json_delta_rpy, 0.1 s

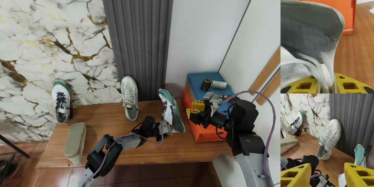R 304 -236 388, 73 66 -17, 67 -74 -1, 41. L 373 -203 69, 13 -93 -33, -98 -6 -21, 16. Camera -56 4 872, 69 -5 -72, -8 -100 -2

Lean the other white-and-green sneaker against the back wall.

{"right": {"grip": 0.44}, "left": {"position": {"x": 0.1, "y": 5.5, "z": 15.1}, "rotation": {"roll": 0.6, "pitch": -0.5, "yaw": 1.1}, "grip": 0.00}}
